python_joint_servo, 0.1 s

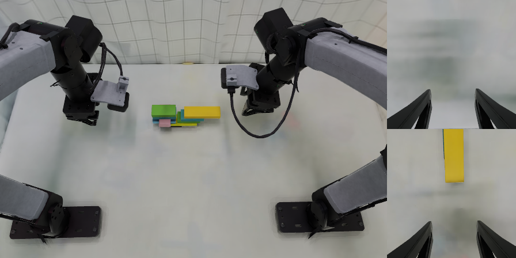R joints 23 91 66 -56 -18 -65, 264 -144 116, 1 34 -94, 100 -2 1, 55. L joints -18 89 64 -66 0 72, 247 230 109, 0 0 -100, -100 0 0, 55. Camera -89 2 716, 43 -2 -90, -2 -100 1
right.servo_j([0.396, 1.587, 1.148, -0.978, -0.312, -1.133])
right.gripper.move(0.055)
left.servo_j([-0.316, 1.546, 1.121, -1.151, -0.003, 1.260])
left.gripper.move(0.055)

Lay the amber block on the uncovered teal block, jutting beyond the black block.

right.servo_j([0.364, 1.561, 1.121, -0.981, -0.316, -1.176])
right.gripper.move(0.056)
